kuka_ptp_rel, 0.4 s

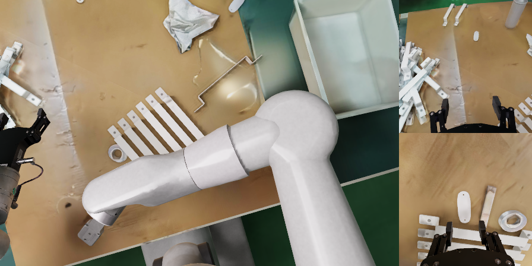R joints 75 4 -107 -96 14 54 55, 247 85 79, -3 5 -100, 78 62 0, 41. L joints -8 53 16 -131 -86 46 50, 458 231 273, 80 -11 -59, -13 -99 0, 71. Camera 300 -80 874, 5 -6 -100, -27 -96 4

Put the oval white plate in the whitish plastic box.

R: PTP_REL {A1 -2.07, A2 -1.32, A3 -0.87, A4 2.26, A5 -0.60, A6 -0.60, A7 -1.24}
R: GRIP(41.7)
L: PTP_REL {A1 -0.11, A2 0.24, A3 0.17, A4 0.00, A5 -0.13, A6 -0.22, A7 0.03}
